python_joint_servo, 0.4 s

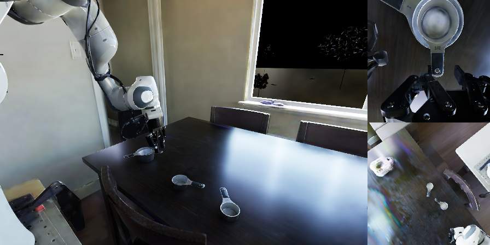R joints 39 44 -19 -112 11 153 90, 580 177 72, 6 -13 -99, 96 26 2, 47. Camera 69 -423 478, 71 62 -33, 65 -76 -1
arm.servo_j([0.683, 0.760, -0.340, -1.949, 0.184, 2.673, 1.568])
arm.gripper.move(0.047)

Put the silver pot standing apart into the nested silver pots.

arm.servo_j([0.617, 0.579, -0.371, -2.120, 0.185, 2.659, 1.437])
arm.gripper.move(0.051)
